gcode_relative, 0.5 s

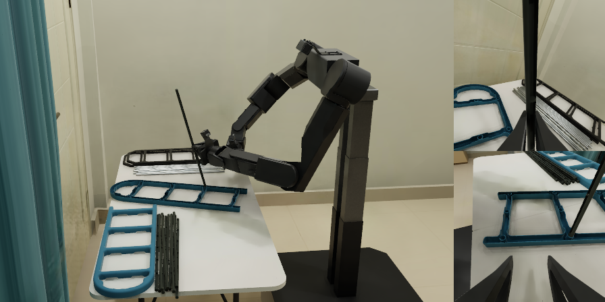R 338 -266 86, 30 84 -44, 94 -34 0, 40. L 491 -157 226, 67 -74 2, -71 -63 32, 9. Camera 560 1785 917, -10 -93 -34, -99 10 0

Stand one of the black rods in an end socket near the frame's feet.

T1 G91 G1 X0.0 Y0.0 Z0.0 A0.0 B0.0 C0.0 S40.1
T2 G91 G1 X-39.9 Y-40.7 Z3.5 A10.8 B-11.1 C-5.5 S0.0
